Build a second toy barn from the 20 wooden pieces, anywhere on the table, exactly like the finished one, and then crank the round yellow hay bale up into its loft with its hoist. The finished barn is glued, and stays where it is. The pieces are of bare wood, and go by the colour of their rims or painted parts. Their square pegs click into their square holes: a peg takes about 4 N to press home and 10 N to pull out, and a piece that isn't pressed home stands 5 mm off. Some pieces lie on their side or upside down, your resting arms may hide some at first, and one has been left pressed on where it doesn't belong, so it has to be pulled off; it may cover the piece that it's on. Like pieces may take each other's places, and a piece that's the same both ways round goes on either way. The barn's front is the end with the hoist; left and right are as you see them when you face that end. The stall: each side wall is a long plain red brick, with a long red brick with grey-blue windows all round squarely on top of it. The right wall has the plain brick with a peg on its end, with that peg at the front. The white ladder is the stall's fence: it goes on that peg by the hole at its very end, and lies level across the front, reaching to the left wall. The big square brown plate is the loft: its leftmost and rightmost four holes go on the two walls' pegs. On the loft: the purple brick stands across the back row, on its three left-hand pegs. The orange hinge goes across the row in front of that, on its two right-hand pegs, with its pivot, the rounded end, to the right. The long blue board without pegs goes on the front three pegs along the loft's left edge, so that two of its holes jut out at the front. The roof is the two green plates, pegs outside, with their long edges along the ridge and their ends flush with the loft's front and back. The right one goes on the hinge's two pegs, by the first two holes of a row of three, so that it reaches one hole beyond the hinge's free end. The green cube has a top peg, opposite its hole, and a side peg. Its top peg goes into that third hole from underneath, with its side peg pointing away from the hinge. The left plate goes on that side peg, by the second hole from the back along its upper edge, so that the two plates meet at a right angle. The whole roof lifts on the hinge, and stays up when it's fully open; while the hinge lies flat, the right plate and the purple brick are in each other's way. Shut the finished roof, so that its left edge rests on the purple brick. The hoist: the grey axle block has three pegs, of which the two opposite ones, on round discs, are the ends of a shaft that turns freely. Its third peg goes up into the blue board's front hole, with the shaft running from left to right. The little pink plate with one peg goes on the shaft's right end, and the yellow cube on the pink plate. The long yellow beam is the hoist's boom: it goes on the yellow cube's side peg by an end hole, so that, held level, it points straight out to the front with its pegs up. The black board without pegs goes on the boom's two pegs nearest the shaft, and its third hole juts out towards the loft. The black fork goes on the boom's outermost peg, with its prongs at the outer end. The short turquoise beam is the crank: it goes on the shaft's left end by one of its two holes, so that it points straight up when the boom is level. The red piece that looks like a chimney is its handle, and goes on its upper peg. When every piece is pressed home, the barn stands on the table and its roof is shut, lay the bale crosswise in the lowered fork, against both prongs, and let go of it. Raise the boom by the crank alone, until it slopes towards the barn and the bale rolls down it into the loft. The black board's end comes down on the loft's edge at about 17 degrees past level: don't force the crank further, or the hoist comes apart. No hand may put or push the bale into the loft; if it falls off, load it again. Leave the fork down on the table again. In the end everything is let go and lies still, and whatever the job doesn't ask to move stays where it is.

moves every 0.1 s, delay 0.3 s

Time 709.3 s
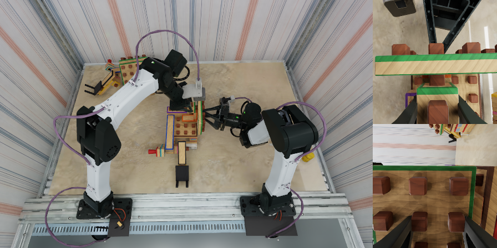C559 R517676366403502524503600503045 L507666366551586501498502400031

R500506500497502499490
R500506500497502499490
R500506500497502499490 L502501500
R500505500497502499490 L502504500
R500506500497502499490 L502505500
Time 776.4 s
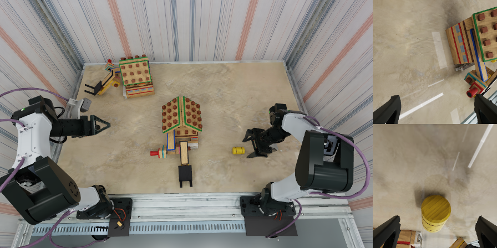C559 R562700337452588496515504401069 L427664346563567540577440479069

R504489498509474489507
R504489499510474489507
R504488499510473489500
R505488499510473489500
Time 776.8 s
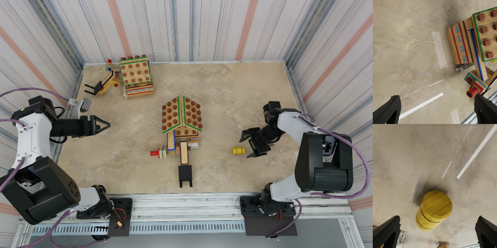C559 R561700337460591493540510409072 L427664346563567540577440479069

R505487500509473490500
R505487501509473490500
R504487501509473490500
R504487501509473490500
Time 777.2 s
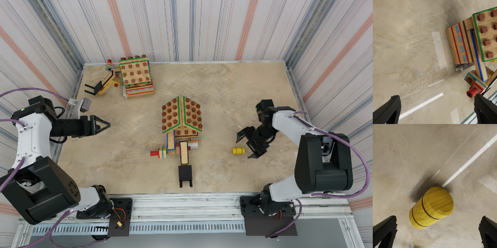C559 R559700336469595491562513422075 L427664346563567540577440479069

R505486501509473490500
R505485502509473490500
R505484503509472490500
R504484504509472489500
